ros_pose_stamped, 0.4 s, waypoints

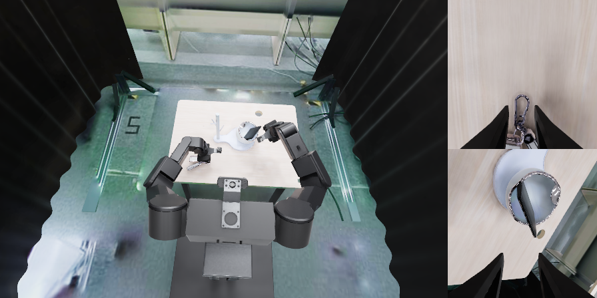R 549 -194 202, 46 28 -84, 69 48 54, 39. L 448 116 43, 0 -29 -96, -100 -3 0, 28. Camera -183 31 1300, 49 0 -87, 4 -100 2
right_pose: {position: {x: 0.5488, y: -0.1935, z: 0.2020}, orientation: {x: 0.446, y: 0.849, z: 0.243, w: 0.146}}
right_gripper: {position: 0.0391}
left_pose: {position: {x: 0.4478, y: 0.1158, z: 0.0431}, orientation: {x: 0.709, y: -0.690, z: 0.105, w: 0.104}}
left_gripper: {position: 0.0281}

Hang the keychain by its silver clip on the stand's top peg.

right_pose: {position: {x: 0.5277, y: -0.2145, z: 0.2000}, orientation: {x: 0.500, y: 0.807, z: 0.283, w: 0.136}}
right_gripper: {position: 0.0397}
left_pose: {position: {x: 0.4477, y: 0.1150, z: 0.0423}, orientation: {x: 0.710, y: -0.688, z: 0.106, w: 0.105}}
left_gripper: {position: 0.0295}
